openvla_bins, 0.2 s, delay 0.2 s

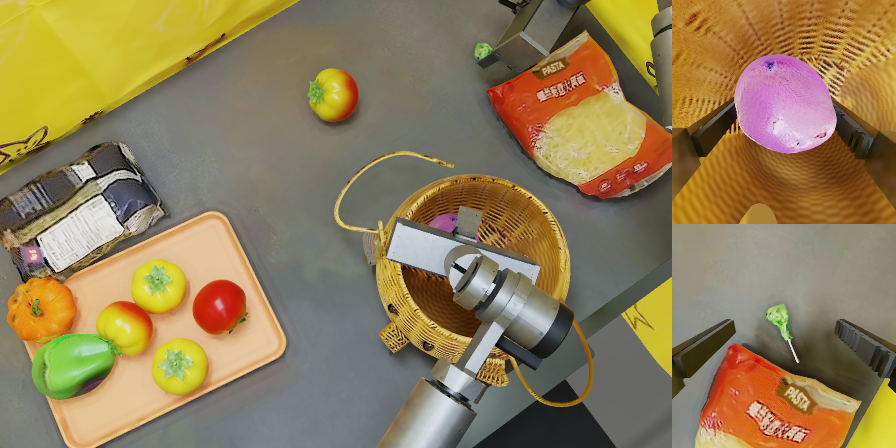R 228 -257 1148, -25 7 97, 54 -82 20, 86. L 147 26 1073, 6 -9 99, 96 29 -3, 68. Camera 1116, 0 -25 -97

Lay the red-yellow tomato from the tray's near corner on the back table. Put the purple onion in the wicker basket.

128 128 128 128 128 128 241 128 129 129 128 128 129 230
